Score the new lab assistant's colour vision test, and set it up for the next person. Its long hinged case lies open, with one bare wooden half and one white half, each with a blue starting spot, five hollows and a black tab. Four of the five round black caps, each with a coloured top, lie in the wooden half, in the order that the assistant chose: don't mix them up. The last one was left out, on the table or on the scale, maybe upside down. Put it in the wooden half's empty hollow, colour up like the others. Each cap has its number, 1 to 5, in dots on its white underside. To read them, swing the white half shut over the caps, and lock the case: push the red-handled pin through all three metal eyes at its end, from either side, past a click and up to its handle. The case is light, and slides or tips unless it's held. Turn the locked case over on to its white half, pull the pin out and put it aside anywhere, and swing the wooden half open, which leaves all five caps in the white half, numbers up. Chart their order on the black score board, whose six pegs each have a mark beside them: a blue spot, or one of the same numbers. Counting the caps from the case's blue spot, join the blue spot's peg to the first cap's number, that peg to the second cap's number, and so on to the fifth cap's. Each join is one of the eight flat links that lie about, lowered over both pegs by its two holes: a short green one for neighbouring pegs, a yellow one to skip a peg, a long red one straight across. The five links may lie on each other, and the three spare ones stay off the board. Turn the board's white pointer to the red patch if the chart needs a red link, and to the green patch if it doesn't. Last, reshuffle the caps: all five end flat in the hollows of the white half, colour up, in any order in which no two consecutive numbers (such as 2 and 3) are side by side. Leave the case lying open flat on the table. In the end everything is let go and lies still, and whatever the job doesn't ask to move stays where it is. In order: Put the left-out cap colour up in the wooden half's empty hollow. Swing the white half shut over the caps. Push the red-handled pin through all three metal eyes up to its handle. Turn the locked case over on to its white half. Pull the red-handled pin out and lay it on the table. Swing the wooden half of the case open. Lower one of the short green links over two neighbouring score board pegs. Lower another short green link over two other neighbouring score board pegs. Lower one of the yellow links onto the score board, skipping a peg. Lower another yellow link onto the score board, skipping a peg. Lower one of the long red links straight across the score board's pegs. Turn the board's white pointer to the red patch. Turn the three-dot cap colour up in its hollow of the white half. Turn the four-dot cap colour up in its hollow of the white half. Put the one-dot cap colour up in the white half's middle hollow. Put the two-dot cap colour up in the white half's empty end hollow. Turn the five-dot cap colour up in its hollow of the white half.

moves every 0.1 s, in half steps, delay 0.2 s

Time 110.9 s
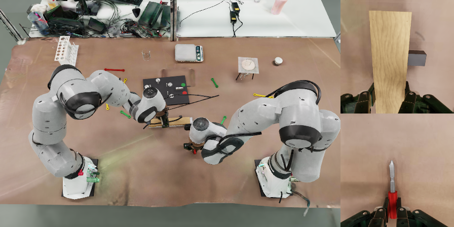C563 R535823351500600500600500505015e601665330 L496822394522597502491500600045e416672357

hold
hold
hold
R498500499500500500526 L496500498500500500525
R498500499500500500526 L496500498500500500525
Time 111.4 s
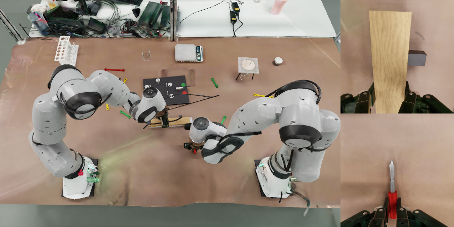C563 R535823351500600500600500505015e601665330 L496822394522597502491500600045e416672357

R498476499500500500526 L496486498500500500525
R498452499500500500517 L496472498500500500519
R498410499 L495432502500500500507
R501374498 L492394503
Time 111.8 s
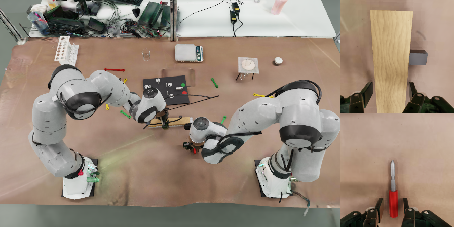C563 R534822351500600501600500506038e603665329 L497822393522597502491500600066e416672357

R502394496 L486386506501514503500
R503428495 L477392510503528504500
R505470494 L468424513503540506495
R508500493 L466458514505546507495
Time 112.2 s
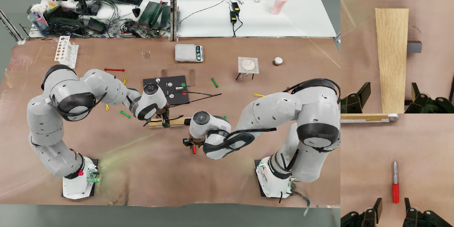C563 R534807352500600501600500506040e613660328 L498812394522598501496500600069e412668354

R507512495 L466482514505548507492
R500510496 L468492513507550508500
R494506499 L471494516507552508494
R491504500 L473490517507552508500
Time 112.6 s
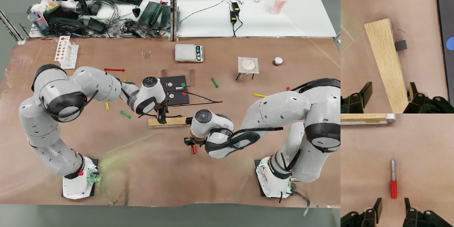C563 R535805351500600500600499505040e617659328 L494806395519598498519498598063e407665351

R490502502 L475488521507552508495
R492502503 L477488522507552508500
R492502503 L479486523508552506495
R492502503 L479488523508552506500
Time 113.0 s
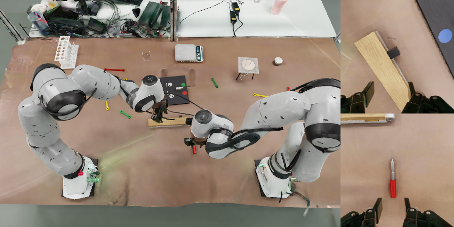C563 R535805351501600500600499505040e617659327 L491807396516599496545497589058e406665352

R492502503 L478488525507552508495
R492504503 L478488525507552508500
R492502503 L478488525507552508495
R495502502 L480490526507554508500
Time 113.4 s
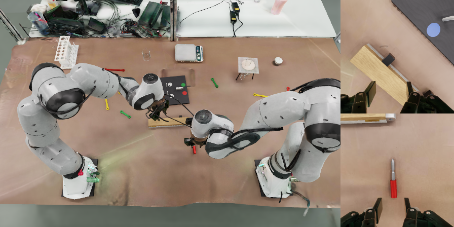C563 R535805351500600500600500505040e617659327 L488807397512599495568496573052e405665353

L478490525509554509495
L480490526509552509500
L480490526507552508495
L481490524507550508500
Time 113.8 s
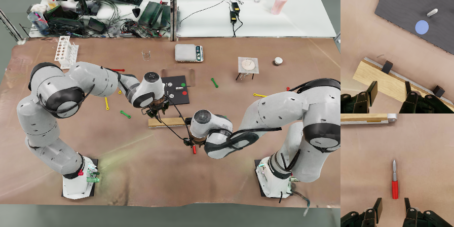C563 R534806351500600500600500505040e616659328 L485806399507600495586496551047e404665354

L484490521506536505500
L484492523506536505500
L482492522507540508500
L483492520505532507500
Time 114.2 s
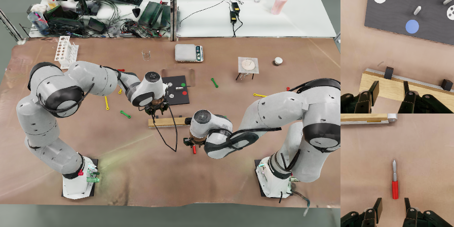C563 R534806351500600501600500505040e616659328 L483806401504600496596497529044e404665354

L485490519506528505500
L487490520506528505500
L488490519506520505500
L489490517504512505500
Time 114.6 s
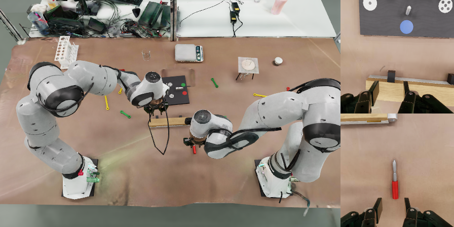C563 R534806351500600501600500505040e616659328 L481807402502600498599498512044e403665355

L492490516503506504500
L493490514
L493490514
L493490514
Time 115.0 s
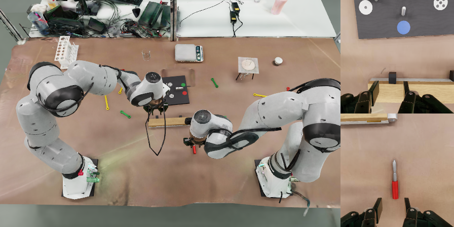C563 R534806351500600501600500505040e616659328 L481807402501600498600499506044e403665355

L495490513
L497492510
L498494504
hold
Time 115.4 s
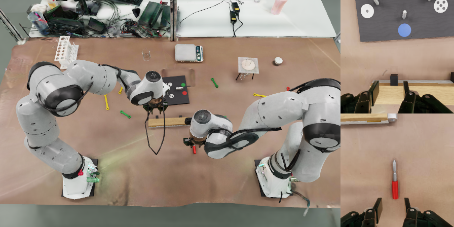C563 R534806351500600501600500505040e616659328 L480806404500600499600500505044e403665355

hold
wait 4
L498500499494498499500
L498502499485498499500
L501504498471498499500
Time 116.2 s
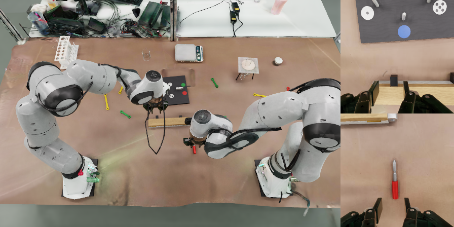C563 R534806351500600501600500505040e616659328 L480805404500600499600500504044e402665355

L507506499457498496500
L516512499450498492500
L524522501446498490500
L531530501445498489500
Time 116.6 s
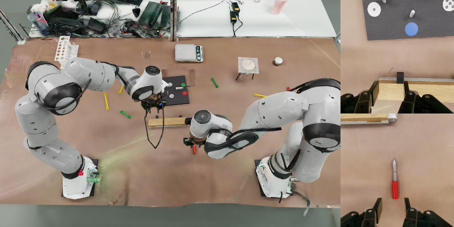C563 R534806351500600501600500505040e616659328 L477804404497599489600503505044e401665357

L537532499443500488500
L539530498441498487500
L541528499441498487500
L542526502441498487500
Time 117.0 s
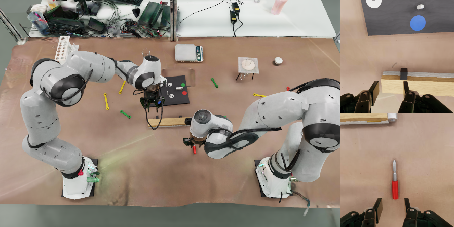C563 R534806351500600501600500505040e616659328 L475805405497594466600505505044e401671366

L542526502440496485500
L544534498447496486500
L544542494452496484500
L544546489464496486500
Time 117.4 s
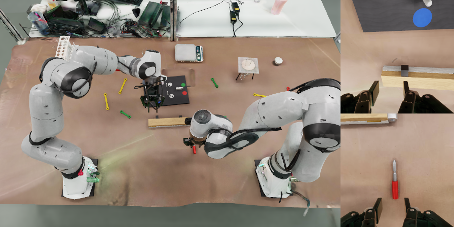C563 R534806351500600501600500505040e616659328 L475806405497582444600506504044e403680378

L544544485475496487500
L540536485484496487500
L536528483489496487500
L532524485490496488500
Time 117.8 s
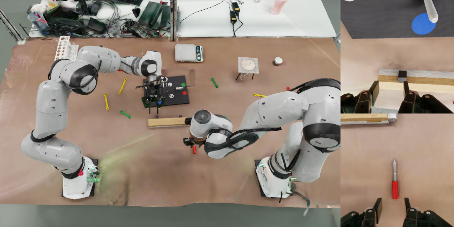C563 R534806351500600501600500505040e616659328 L476812405498574433600505504044e404690386

L532524487492496489500
L532528487492496489500
L531526489492496489500
L531526489493496487500
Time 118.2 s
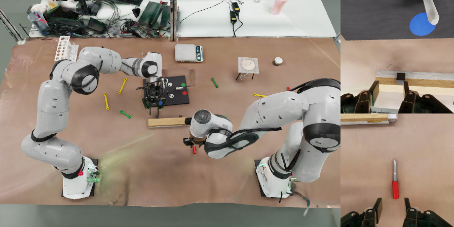C563 R534805351500600501600500505040e616659328 L477813404498573432600505503044e404692387

L531524492495496488500
L531522492495494488500
L531522492495494488500
L530522491494494490500
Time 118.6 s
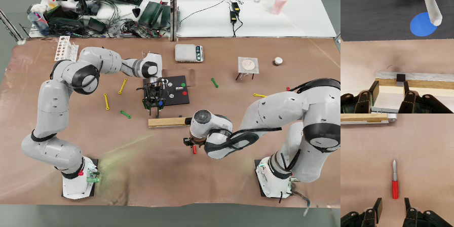C563 R534806351500600500600500505040e616659328 L476814403498573431600505503044e405693387

L523522490495496493500
L517518493496498495500
L510510498
L508502502
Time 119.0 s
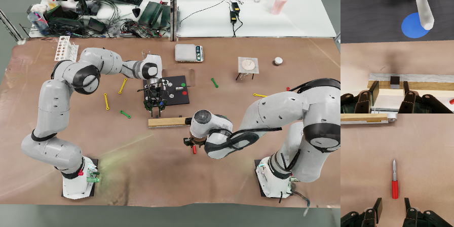C563 R534806351500600500600500505040e616659328 L479816402502571430600502505044e405694388

L507498504
L505498503
hold
hold
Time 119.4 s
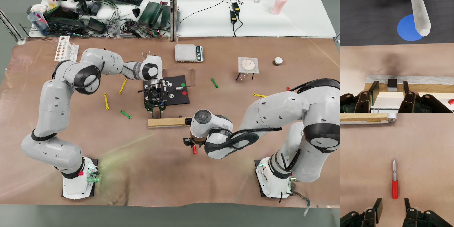C563 R534806351500600500600500505040e616659328 L480817402503571429600501505044e405695389

hold
L497502501
L497500501
hold
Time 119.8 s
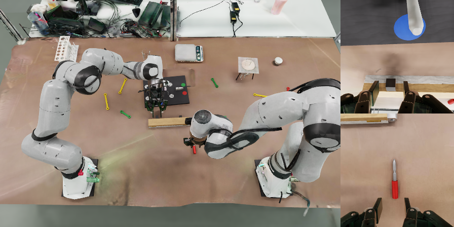C563 R534806351500600500600500505040e616659328 L481817402503571430600501505044e406695389

hold
hold
L498498499500500500460
L498498499500500500460
L499492497509500500460
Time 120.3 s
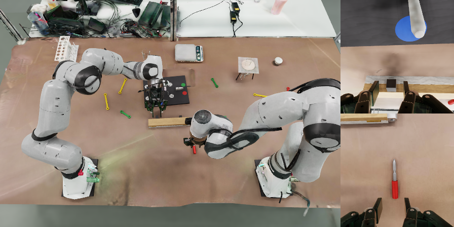C563 R534806351500600500600500505040e616659328 L480817402503571430600501505043e406695388

L499484497520500501473
L498472495536500501483
L494460490550500504483
L487454482558500505483
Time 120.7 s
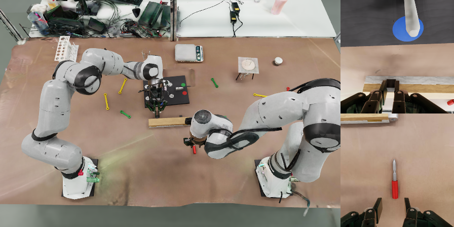C563 R534806351500600500600500505040e616659328 L482817403504573431600500506016e406693387

L476450476562502510490
L466452473564502511490
L461456475564502511490
L461462475564502511490
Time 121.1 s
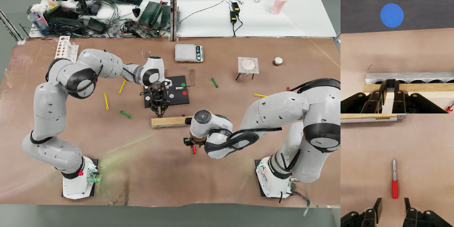C563 R534806351500600500600500505040e616659328 L485813402506587451600497507016e406681377

L460466477562500510490
L464468479563500508490
L465468480564500506490
L466470478564500506490
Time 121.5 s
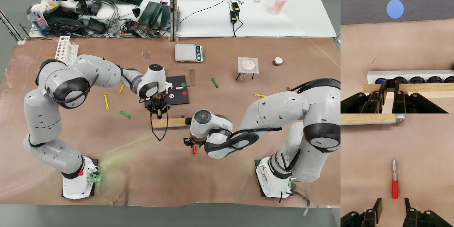C563 R534806351500600500600500505040e616659328 L485809398503597477600499506016e405670363

L467472476563500506490
L468474474561500505490
L471476474559500504490
L474480473557500503490
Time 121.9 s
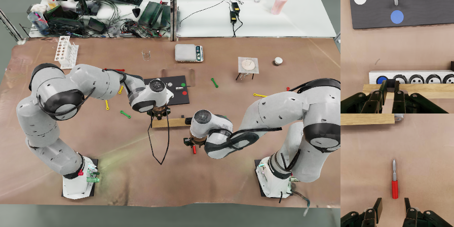C563 R534806351500600500600500505040e616659328 L484807395500600508600500505016e405664351

L476482472557500503490
L478486473558500501490
L480486474557500503490
L481488476557502503490
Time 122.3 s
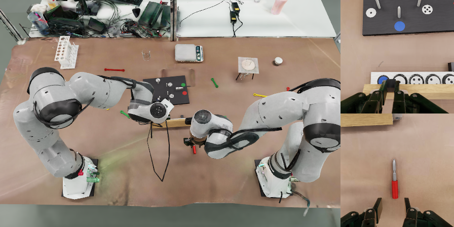C563 R534806351500600500600500505040e616659328 L484805392497593535600500506016e406662344

L484492478557502503490
L491498479558504501490
L498502478557504498490
L504508475557506498490
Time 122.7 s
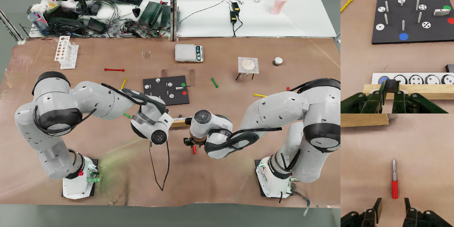C563 R534806351500600500600500505040e616659328 L481804388494580560600502508016e409663339

L510510476557506498490
L516514477557508498490
L522520475557508498490
L526530473548508498490
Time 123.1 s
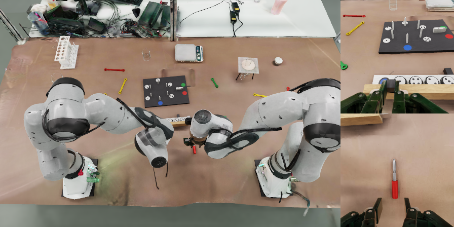C563 R534806351500600500600500505040e616659328 L479805384491559580600502509016e418667336

L526538471540508496490
L526548471520508497490
L527552474505510496490
L526550480494510495490
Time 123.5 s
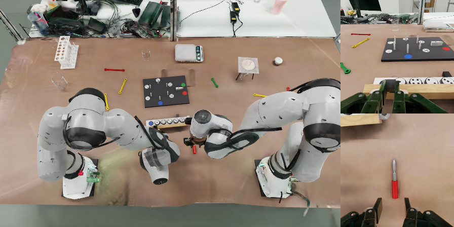C563 R534806351500600500600500505040e616659328 L478807380490538592599502510016e431675332

L523550487486508493490
L517552489481506493490e505506512
L512552486480504494490e504506518
L509552487480504494490
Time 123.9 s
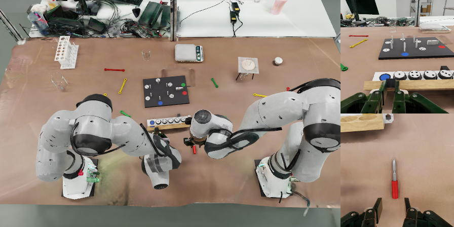C563 R534806351500600500600500505040e616659328 L481810378492536593600502508016e435679329

L508548489480504494490
L506550492476504494490
L505550494471504494490
L505544496472504497490
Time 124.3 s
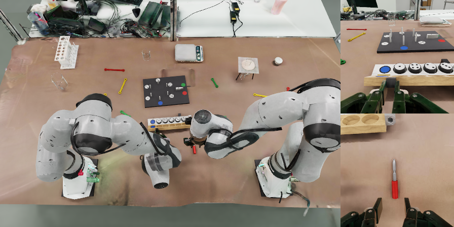C563 R534806351500600500600500505040e616659328 L481814377493541591600501508016e435679329

L504532497479506498490
L504520497485506499490
L505510496490508497490
L504506493492508498490
